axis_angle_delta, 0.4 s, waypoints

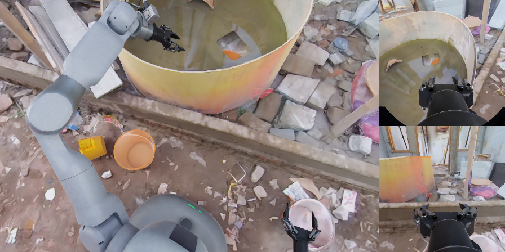R 419 -338 515, 93 25 -29, 26 -97 0, 97. L 700 418 713, 61 -30 -74, -56 -82 -13, 57. Camera 188 41 1411, 30 19 -94, 55 -84 0

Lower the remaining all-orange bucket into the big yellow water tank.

left position: -13.2 7.1 -2.9; rotation: 0.36 0.90 0.23 11.6; gripper: 5.8
